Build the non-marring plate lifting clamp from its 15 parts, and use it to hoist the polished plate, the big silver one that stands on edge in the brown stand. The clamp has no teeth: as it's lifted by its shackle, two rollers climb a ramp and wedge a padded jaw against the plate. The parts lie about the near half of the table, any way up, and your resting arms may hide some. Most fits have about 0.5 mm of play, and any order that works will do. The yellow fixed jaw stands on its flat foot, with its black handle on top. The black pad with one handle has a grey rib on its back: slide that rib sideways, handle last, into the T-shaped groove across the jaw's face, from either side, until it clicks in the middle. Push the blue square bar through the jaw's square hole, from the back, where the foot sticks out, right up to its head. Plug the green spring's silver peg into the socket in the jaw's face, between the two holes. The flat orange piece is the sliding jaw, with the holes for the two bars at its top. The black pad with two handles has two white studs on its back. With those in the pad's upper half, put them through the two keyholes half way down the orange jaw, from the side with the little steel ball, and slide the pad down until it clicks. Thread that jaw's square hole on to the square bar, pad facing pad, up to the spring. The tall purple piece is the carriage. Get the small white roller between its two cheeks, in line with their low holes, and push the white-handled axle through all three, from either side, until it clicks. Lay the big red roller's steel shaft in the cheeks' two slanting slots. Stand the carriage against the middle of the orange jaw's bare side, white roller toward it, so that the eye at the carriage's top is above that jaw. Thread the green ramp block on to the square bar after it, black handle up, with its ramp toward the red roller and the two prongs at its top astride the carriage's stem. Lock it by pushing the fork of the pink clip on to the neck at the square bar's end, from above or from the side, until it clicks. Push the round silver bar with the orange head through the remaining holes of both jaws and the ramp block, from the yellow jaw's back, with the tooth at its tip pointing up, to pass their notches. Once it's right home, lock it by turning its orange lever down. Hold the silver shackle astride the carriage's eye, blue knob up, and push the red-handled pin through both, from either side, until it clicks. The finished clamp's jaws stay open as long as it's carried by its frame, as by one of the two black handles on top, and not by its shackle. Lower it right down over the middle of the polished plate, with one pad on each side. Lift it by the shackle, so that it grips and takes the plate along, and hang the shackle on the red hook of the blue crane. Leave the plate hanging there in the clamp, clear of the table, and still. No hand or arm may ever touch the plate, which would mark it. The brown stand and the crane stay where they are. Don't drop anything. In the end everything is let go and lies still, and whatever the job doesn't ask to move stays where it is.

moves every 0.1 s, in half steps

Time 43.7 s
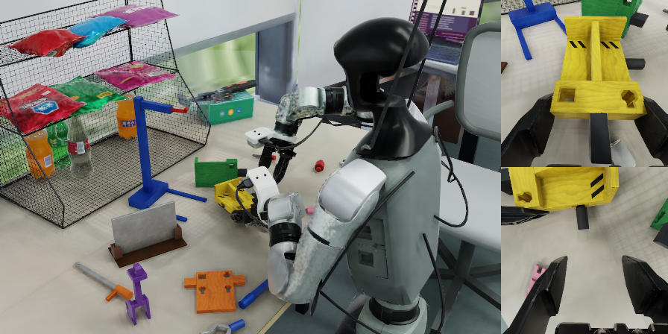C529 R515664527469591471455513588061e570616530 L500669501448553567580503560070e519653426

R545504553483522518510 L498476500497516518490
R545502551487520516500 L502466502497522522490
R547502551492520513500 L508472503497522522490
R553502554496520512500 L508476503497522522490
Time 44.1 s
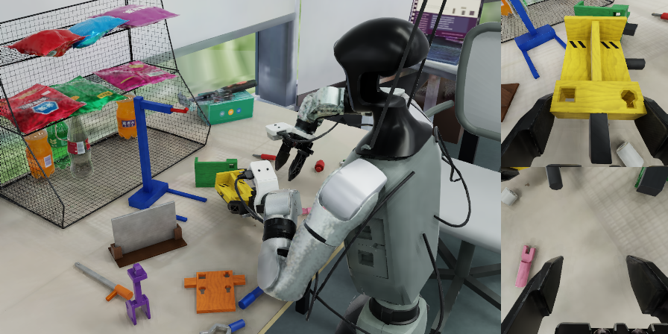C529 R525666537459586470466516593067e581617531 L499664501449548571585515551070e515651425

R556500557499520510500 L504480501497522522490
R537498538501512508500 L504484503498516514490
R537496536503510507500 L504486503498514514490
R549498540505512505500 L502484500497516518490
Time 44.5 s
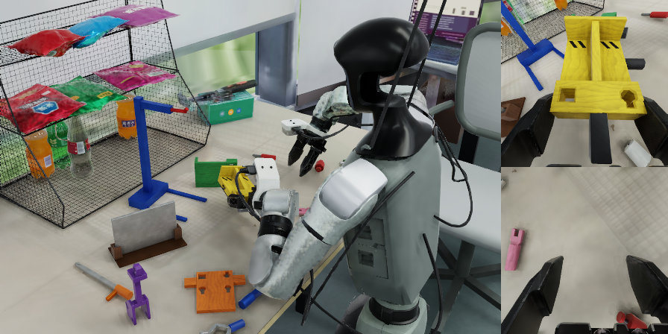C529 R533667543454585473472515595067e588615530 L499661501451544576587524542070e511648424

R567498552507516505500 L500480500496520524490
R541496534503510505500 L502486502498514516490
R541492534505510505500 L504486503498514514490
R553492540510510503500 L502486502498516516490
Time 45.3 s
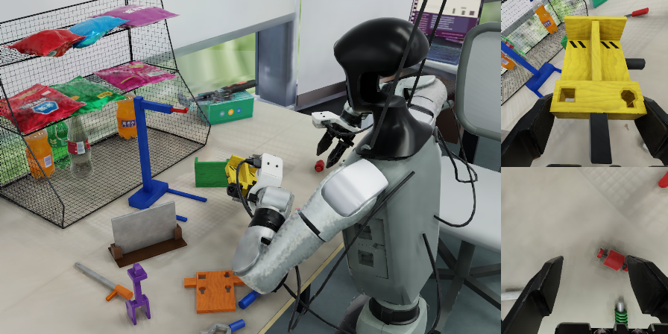C529 R552667555451586485481506598067e597609526 L499657501458538583587544523070e504641421

R578488546517508496500 L495480503499520522490
R576480546521504497500 L497480504499520522490
R576478546521502495500 L497480504500520524490
R574474545523502493500 L500480502500520524490
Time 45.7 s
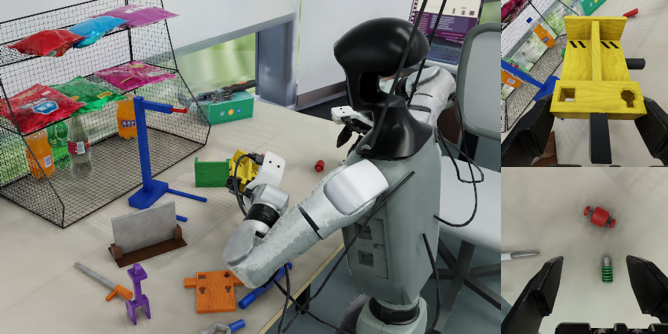C529 R565665561454589495482496598067e600604525 L498654501464534587582556512070e501636419

R572486543524498489500 L499478504498524528490
R575498541526494486500 L497474504497528532490
R552502530518496490500 L497474504497530534490
R538504516509500491500 L494478501497530536490
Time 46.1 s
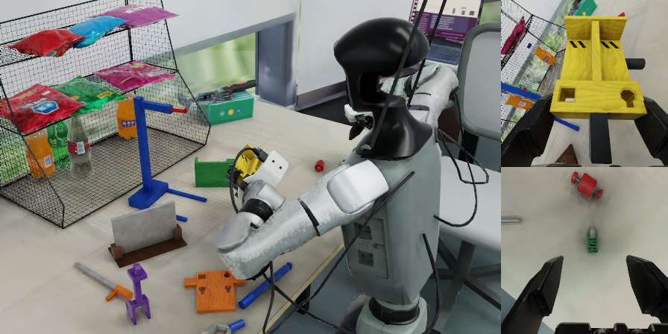C529 R573664567457590504478486596067e601603524 L498650501474531591571570496070e498630417

R523502507503502494500 L493480503497530536490
R519502507501504492500 L493480503499530536490
R519500507503504494500 L493480503499530536490
R519502505501504494500 L492480501497530536490
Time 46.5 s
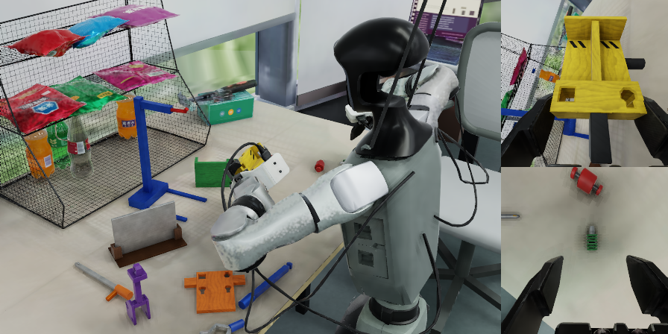C529 R574664567458591504478485596067e601603524 L498647501486529595553583482070e496624415

R514500504 L491482503497530536490
R503494507 L491482503497528536490
R504498503 L490484501497528536490
L488484500497528536490
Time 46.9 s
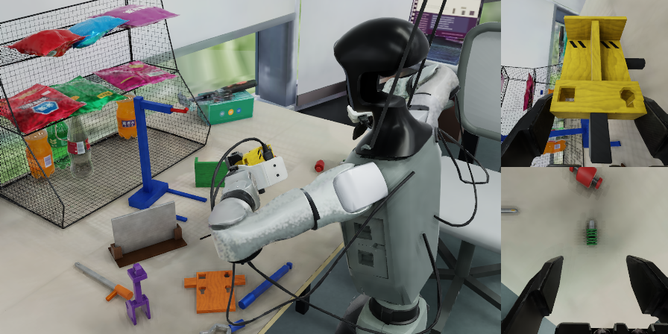C529 R575664567459591505478485596067e601603524 L498645502499530595531591472070e495620415

L488486500497528536490
L488488500497528536490
L486488500497528536490
L484488500497526536490
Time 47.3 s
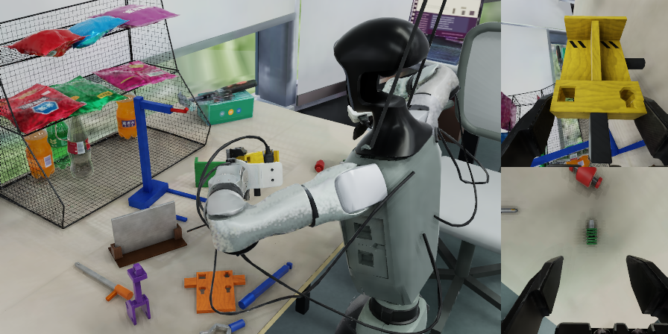C529 R576664567459591505478485596067e601603524 L498643502511534594505594466070e494617416

L484488500497526536490
L488488502497526536490
L488490502497528534490
L486490502497526534490
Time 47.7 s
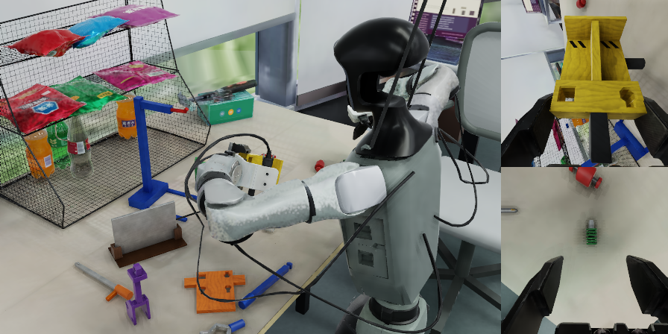C529 R576664567459591505478485596067e601603524 L498643502521541589477591464070e493614419

L486492502497526534490
L485490504499526534490
L485490504499526532490
L483490504499526532490
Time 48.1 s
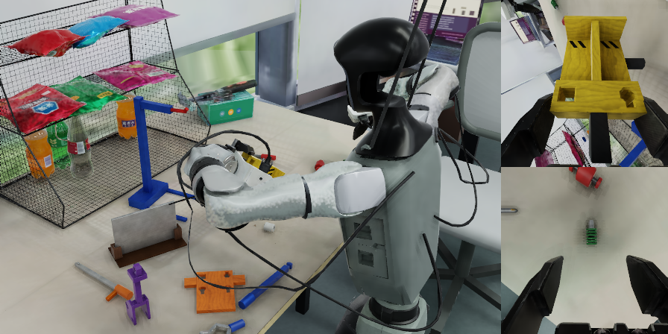C529 R576664567459591505478485596067e601603524 L498643502529549583452582468070e493611424

L485492504499526532490
L485492504499526534490
L484494502499526534490
L483494504501526535490e500490524
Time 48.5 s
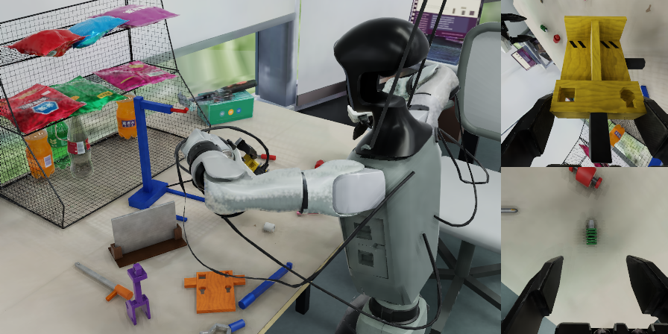C529 R576664567459591505478485596067e601603524 L497644501533558575431569477070e492608429

L483496504499526532490e501492522
L485492506501526533490
L483490506501526535490
L485494506501526535490
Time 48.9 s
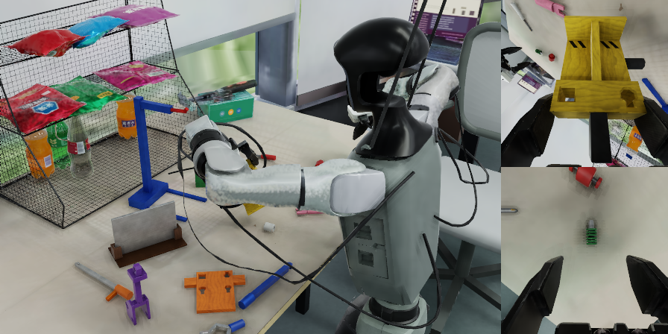C529 R576664567459591505478485596067e601603524 L497645501534566567416553491070e493606433

L487496508501526535490
L487502506499526534490
L489502506501528535490
L487504506501528535490
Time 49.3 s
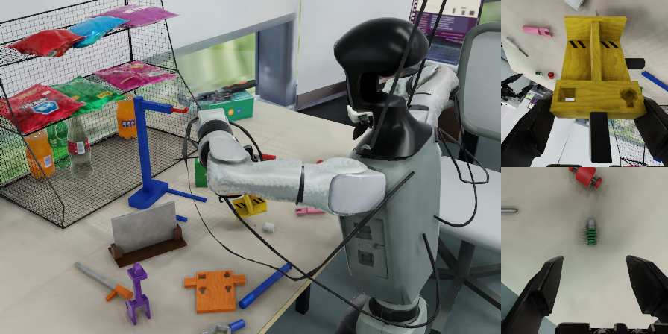C529 R576664567459591505478485596067e601603524 L496647501532574559407537504070e493604436

L487504508501528535490
L489504508501528536490
L487510508501528536490
L487516508501528536490
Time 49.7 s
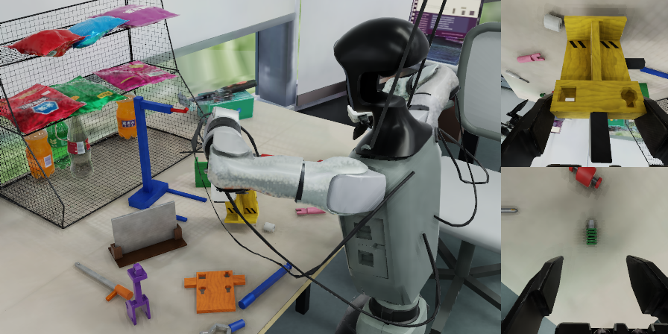C529 R576664567459591505478485596067e601603524 L496650500526583550404516524070e494602438

L488506510503518523490
L490504511504510515490e505482507
L490502513507504507490e505480505
L494506511507502505490
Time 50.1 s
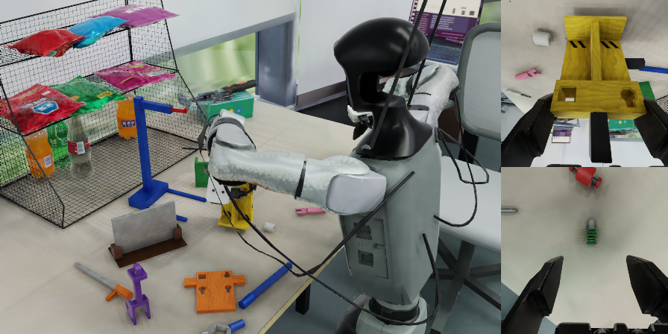C529 R576664567459591505478485596067e601603524 L495653500522585547406507532070e494601439

L495506509
L494502511506498503490
L492504511
L492504511
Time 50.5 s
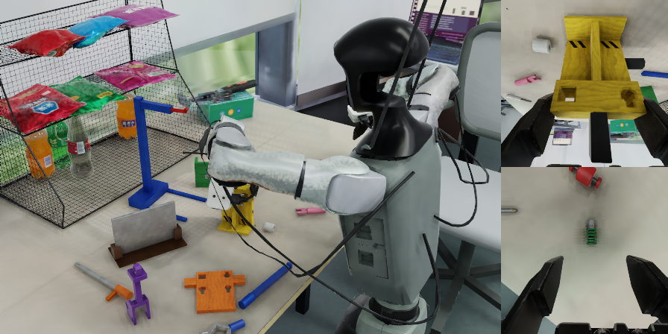C529 R576664567459591505478485596067e601603524 L495656500522586547406507533070e494601439

L490498513506498501490e503490507
L492496511506498501490e503488507
L491496509504496501490
L491496509504494499490
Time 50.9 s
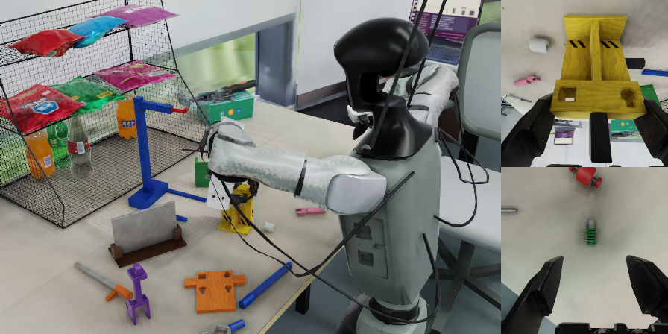C529 R576664567459591505478485596067e601603524 L495656501522585547406506534070e495600440

L491496509504494499490
L491496507504494501490
L493496507
L493496507
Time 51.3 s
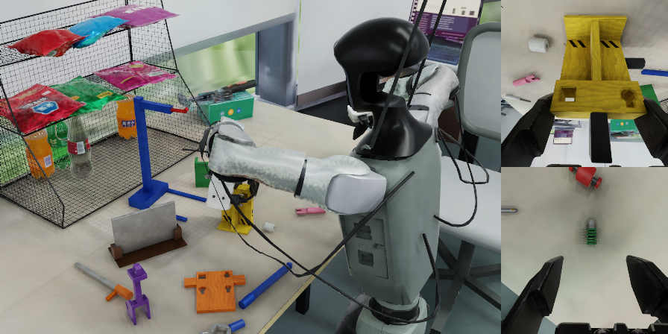C529 R576664567459591505478485596067e601603524 L495656501522585548406505533070e495600440

L491496507
L491496507
R491518503498500500470 L491496507
R485534504496500499470 L491496507
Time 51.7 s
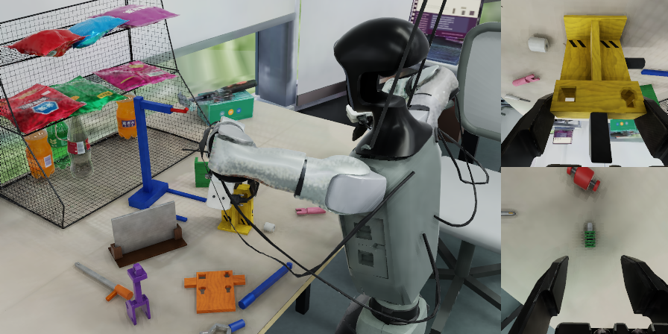C529 R575664568458591505479485597056e601604524 L495656501522585548406506533070e495600440

R489532504498500498482 L491496507
R498530502 L493496505
R496526501 L497496504
R492530501 L499496504
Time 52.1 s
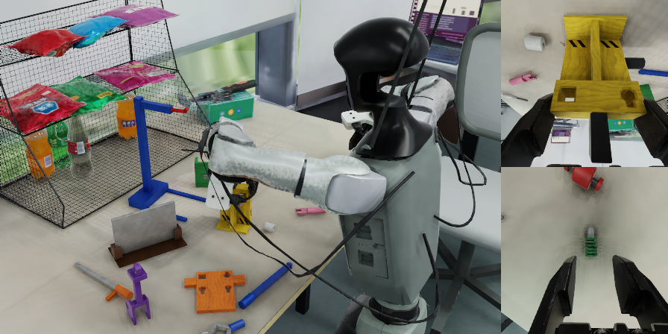C529 R572670568458591504478486597038e600610525 L494656501521585549405505531070e495600440

R498520500 L500496502
R498518500
R496516499
R494518499
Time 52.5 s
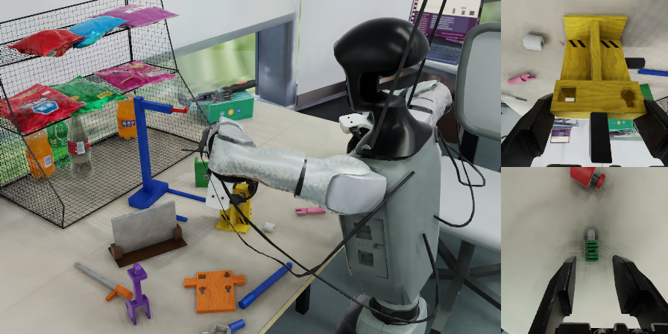C529 R571673568459591504478486597038e599612526 L494656502521585549405505531070e495600440

R496518499
R494516501
R494514501
R498510500
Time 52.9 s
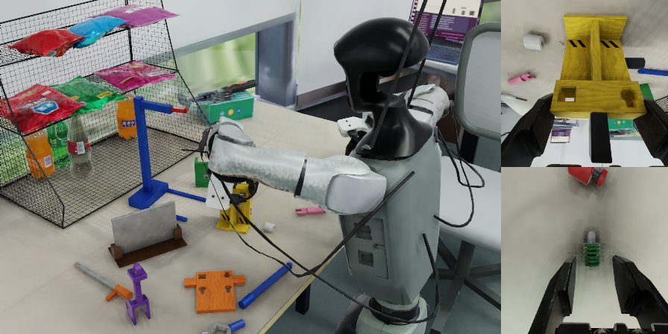C529 R570675569459591504478486597038e599614526 L494656502520585549405505531070e495600440

R500506498
R498504498
R497502495
R497502495498498500462
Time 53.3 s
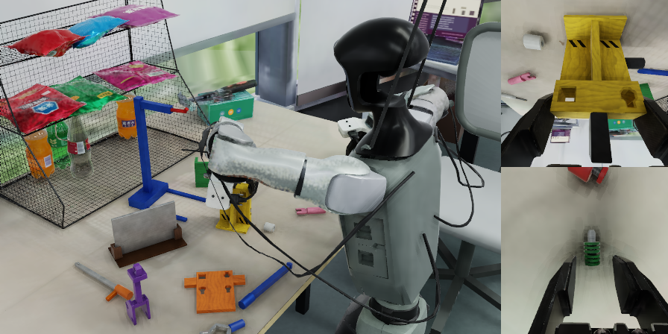C529 R570676569459591504478486597031e599615526 L494656502520585549405505531070e495600440

R497502495500498500462
R498502498500498500477
R498502498500500500485
R500502498500500500485
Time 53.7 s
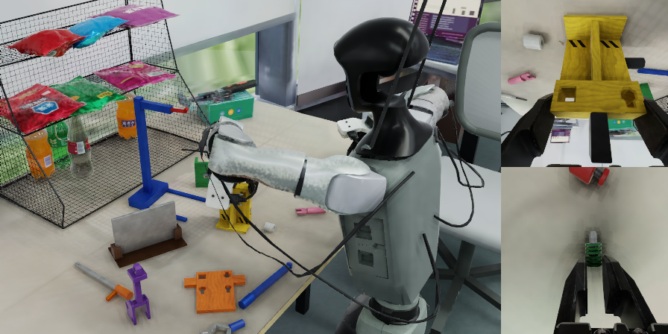C529 R570676569459591504478486597016e599614526 L494656502520585549405505531070e495600440

R500502498500500500485
hold
hold
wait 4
R500500500498500500514
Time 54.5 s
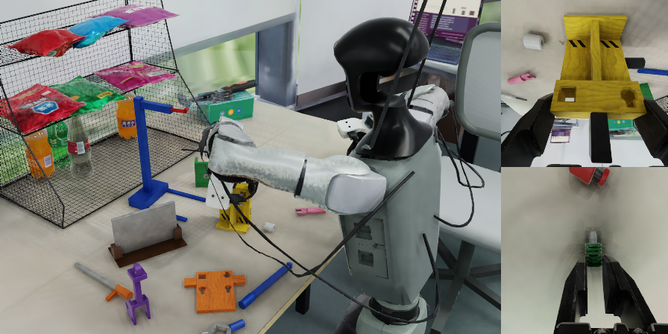C529 R570676569459591504478486596016e599614526 L494656502520585549405505531070e495600440

R500500500498500500506
hold
hold
R498498502
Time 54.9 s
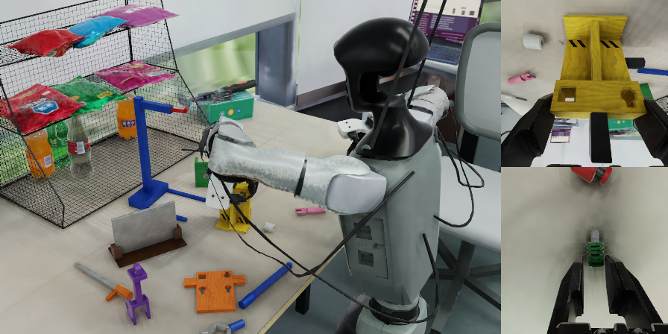C529 R570676568460591503478487597022e599615526 L494656502520585549405505531070e495600440

R498498502
hold
R500502502
R500504502
R500504502
R502504498
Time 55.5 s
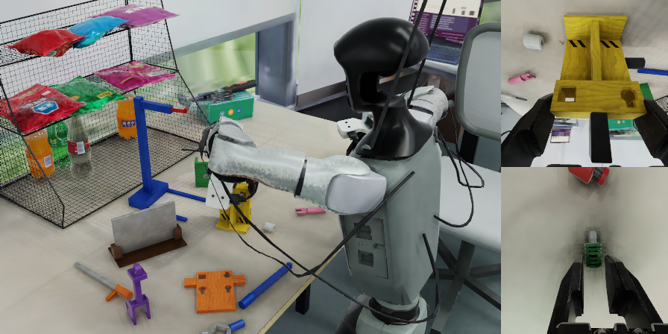C529 R570676569459591504478486597022e598615526 L494656502520585549405505531070e495600440

R502504498500500500478
R502504498500500500478
R500504498500500500485
R502504498498500500485
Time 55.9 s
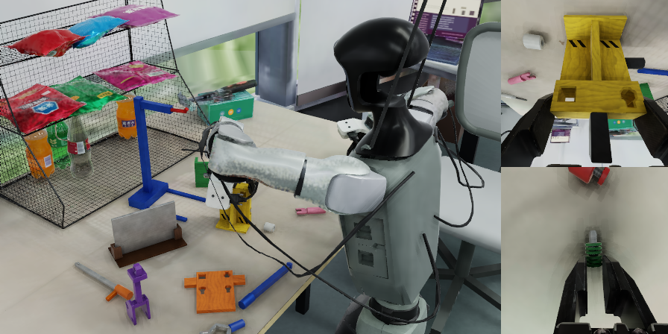C529 R570676569459591504478486596016e598615526 L494656502520585549405505531070e495600440

R502504498498500500485
R502504498
R502502498
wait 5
R497480495502498500490
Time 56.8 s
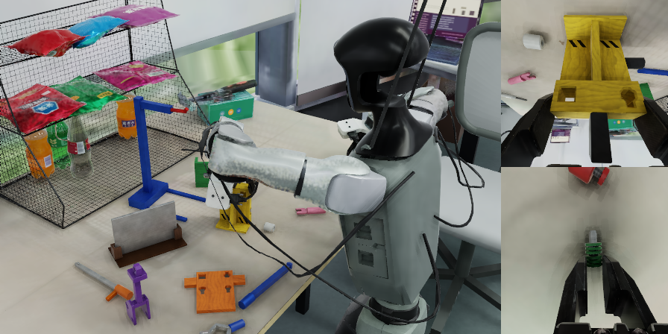C529 R570676569459591504478486596016e598615526 L494656502520585549405505531070e495600440

R491456493502496500490
R463452478511482506490
R428458469520470515490
R438476471516474515490
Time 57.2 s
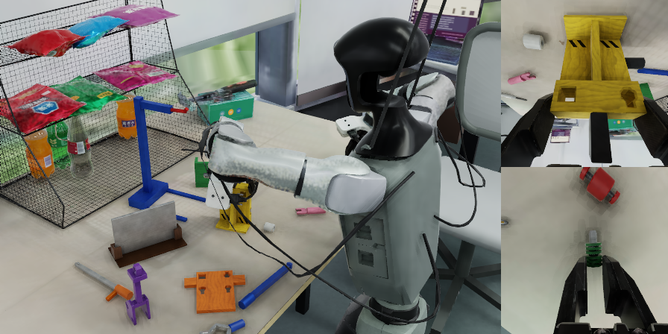C529 R567672564460591504468482593016e600607525 L494656502520585549405505531070e495600440

R434476470517472519490
R430474467523470522490
R421472460529464524490
R420474456528462526490
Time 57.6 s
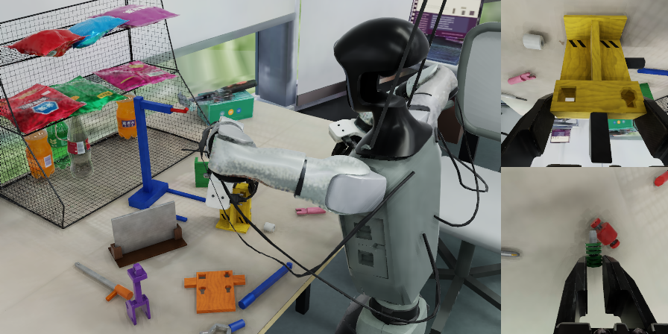C529 R557669558449586508456466583016e601603524 L494656502520585549405505531070e495600440

R422476456528464530490
R426476455528466530490
R430476455528468532490
R432474455528470532490
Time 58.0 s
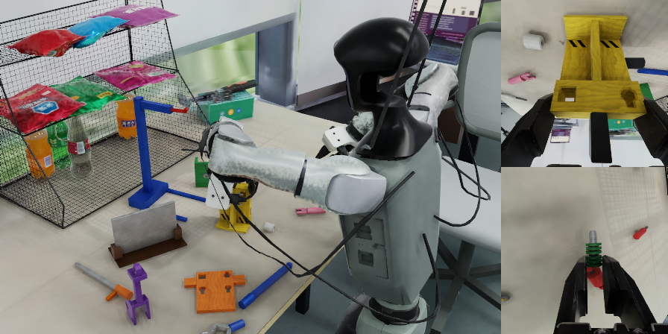C529 R545667551434574510449446567016e601603524 L494656502520585549405505531070e495600440

R432474457527472534490
R432476455527472536490
R430474457529474539490
R432472457529476539490
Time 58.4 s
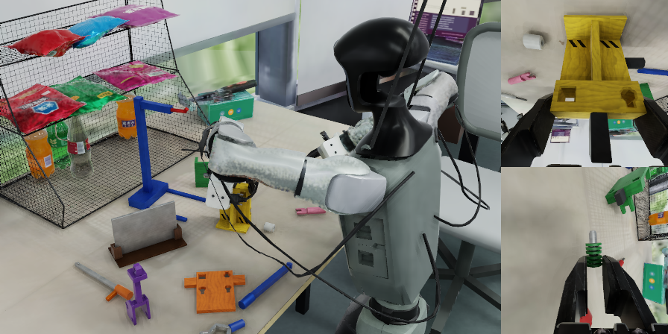C529 R535665544419558509453427550016e601607524 L494656502520585549405505531070e495600440

R432470457528478541490
R433470458528478541490
R434470454528478541490
R436472454528480541490e493568493
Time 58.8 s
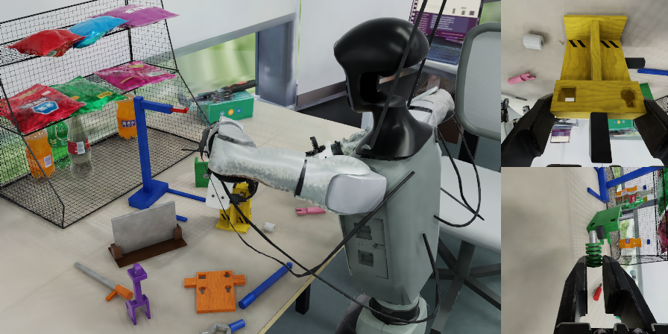C529 R525663537408539507465413535016e601616524 L494656502520585549405505531070e495600440

R434472454528482541490e487572490
R434468456530484543490
R433466458534486541490
R434470454532486541490
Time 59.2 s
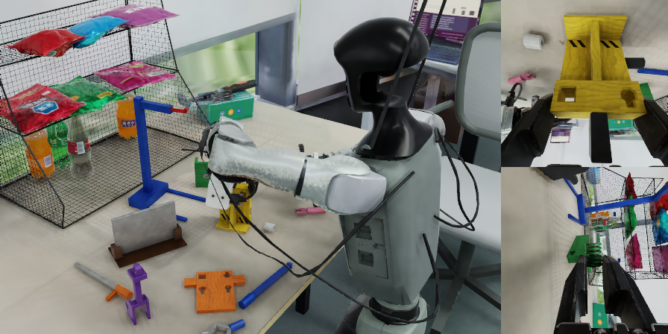C529 R512660528401513502488402517016e597630522 L494656502520585549405505531070e495600440

R437474450529486539490
R446476458528488532490
R455478461520490527490
R467480467515494520490
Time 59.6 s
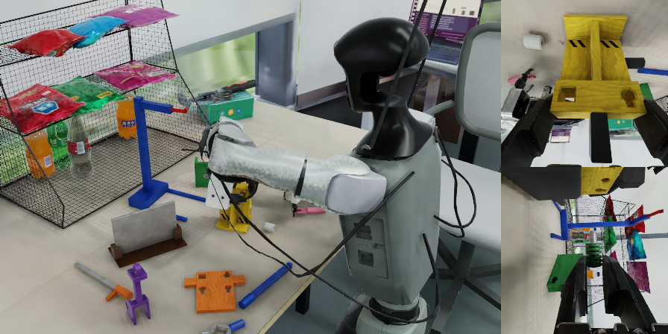C529 R503658521400495497505400503016e590638520 L494656502520585549405505531070e495600440

R472480470510494516490
R478480472508496513490
R479480475506496511490
R481480477504496511490
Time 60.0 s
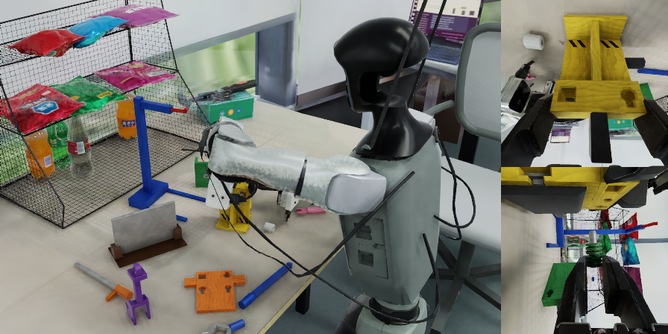C529 R500657518400491496509400499016e587641518 L494656502520585549405505531070e495600440

R483480479504496511490
R483480479504496511490
R485480480504496511490
R485480480503494509490
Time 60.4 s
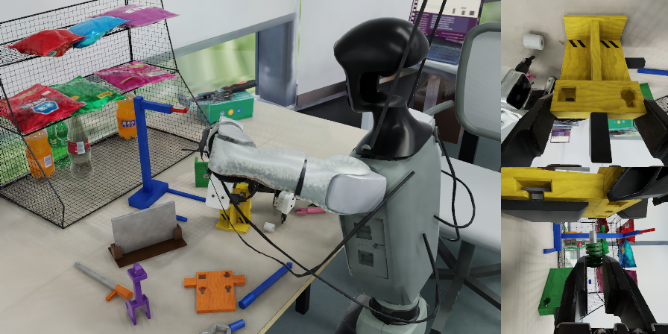C529 R498657515401489496512401497016e585642517 L494656502520585549405505531070e495600440

R490480486503496509490
R491480491501496506490
R493480491501496506490
R493482491499496506490
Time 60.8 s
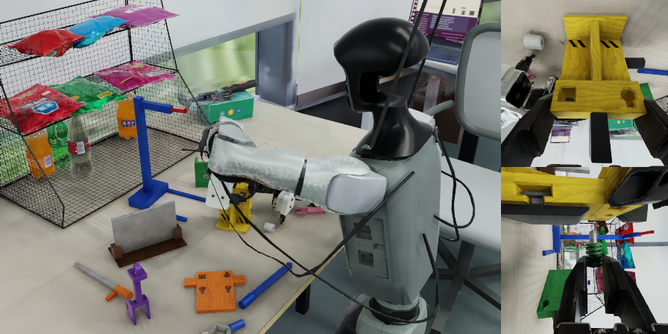C529 R498657515401488495512401496016e585643517 L494656502520585549405505531070e495600440

R493482491499496506490
R493480491499496506490
R495484493499496506490
R497488495
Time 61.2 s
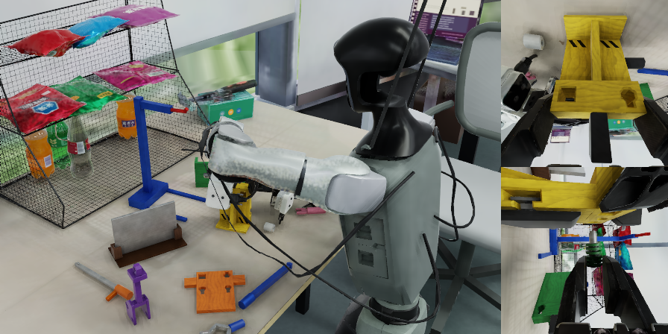C529 R497655514401486494514401496016e584643517 L494656502520585549405505531070e495600440

R500494500
hold
hold
hold
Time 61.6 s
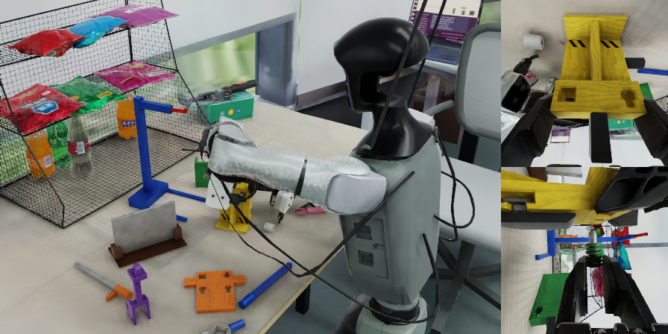C529 R497655514401485493515401496016e584643517 L494656502520585549405505531070e495600440

hold
R498496498498504500490
R499490494496506501490
R498492490496506501490
R498496490
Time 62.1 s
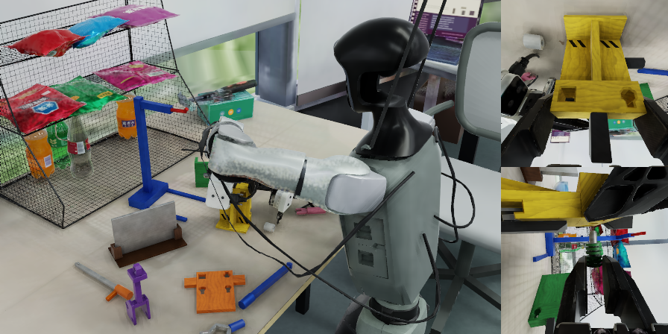C529 R496653513401484496516401498016e584643517 L494656502520585549405505531070e495600440

R499500494
R501502494
R501504494
R501504496
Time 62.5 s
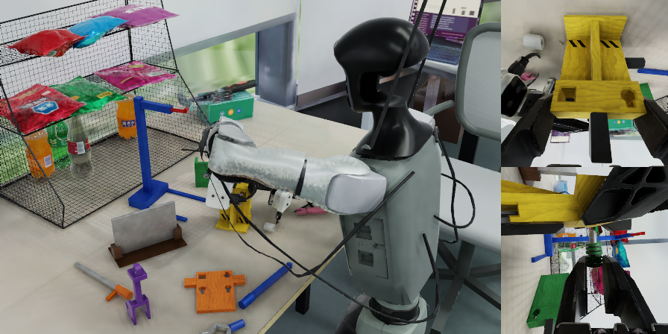C529 R496653513401484497516401498016e584644516 L494656502520585549405505531070e495600440

R501504496
R503504496
R503504496
R501502496
hold
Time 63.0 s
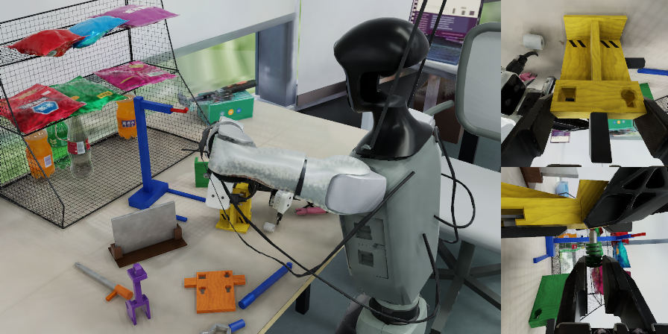C529 R496653512401484497516401498016e585644516 L494656502520585549405505531070e495600440

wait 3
R498500500498498500490
R498500498496498501490
R498500498
R498500498
R499500496
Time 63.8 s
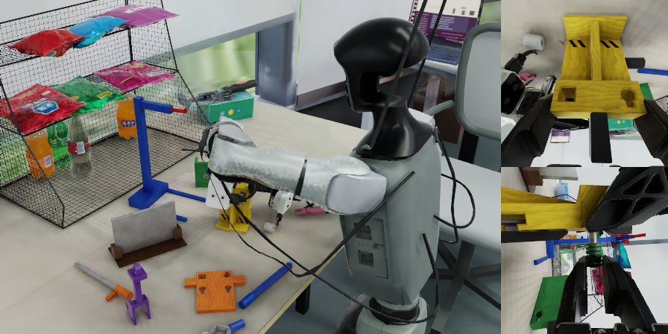C529 R496654511401484496516401499016e584644516 L494656502520585549405505531070e495600440

R497500495
R497498495
R497498493
R497498493
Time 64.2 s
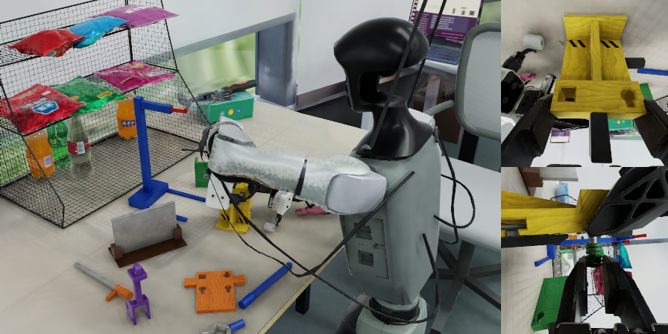C529 R496654511401484497516401500016e584644516 L494656502520585549405505531070e495600440

R497498491
R498498490
R498498490
R498498490
